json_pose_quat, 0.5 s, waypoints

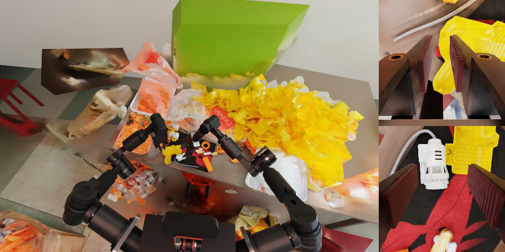R 483 80 79, 5 32 -95, 93 34 17, 53. L 493 224 79, 2 0 -100, 51 -86 1, 18. Camera -108 8 1295, 55 4 -84, 10 -99 2
{"right": {"position": [0.483, 0.080, 0.079], "rotation": [0.068, -0.556, -0.815, -0.149], "gripper": 0.053}, "left": {"position": [0.493, 0.224, 0.079], "rotation": [0.001, 0.965, 0.264, 0.009], "gripper": 0.018}}

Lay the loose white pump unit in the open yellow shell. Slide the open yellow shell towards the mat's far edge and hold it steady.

{"right": {"position": [0.488, 0.065, 0.033], "rotation": [0.074, -0.558, -0.815, -0.140], "gripper": 0.050}, "left": {"position": [0.490, 0.221, 0.033], "rotation": [-0.003, 0.965, 0.264, 0.006], "gripper": 0.021}}
